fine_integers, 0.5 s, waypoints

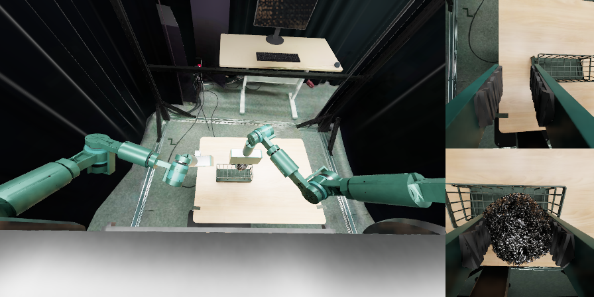R 394 -118 187, 3 3 -100, 1 -100 -3, 48. L 376 99 255, 36 -8 -93, 2 -100 9, 28. Base. Camera 60 1 987, 48 -2 -88, 1 -100 2
39435,-11850,18714,-31138,-190,-535,4806,37577,9899,25499,30003,524,5554,2755,0,0,0

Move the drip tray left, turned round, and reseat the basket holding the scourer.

38845,-12289,12851,-31554,28,105,4480,37599,9897,25513,30010,522,5572,2834,0,0,-3
